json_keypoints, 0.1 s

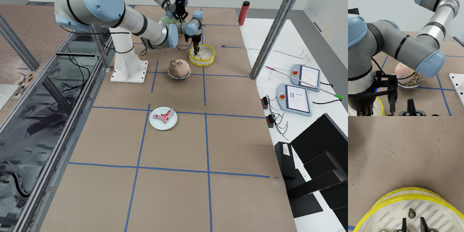R 528 198 64, 5 1 -100, -20 98 0, 26. L 389 272 277, 6 -86 -51, -100 -7 0, 0. Camera 422 -1139 995, -3 58 -82, 100 6 0
{"right": {"points": [522.0, 197.2, 183.9, 532.6, 175.8, 64.0, 523.1, 221.2, 64.1]}, "left": {"points": [381.3, 374.6, 338.5, 378.7, 270.8, 277.4, 398.7, 272.3, 277.4]}}

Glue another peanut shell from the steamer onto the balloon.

{"right": {"points": [520.8, 196.8, 178.1, 531.0, 174.8, 58.3, 522.5, 221.2, 58.3]}, "left": {"points": [381.5, 374.7, 338.6, 378.9, 271.0, 277.5, 398.9, 272.4, 277.5]}}
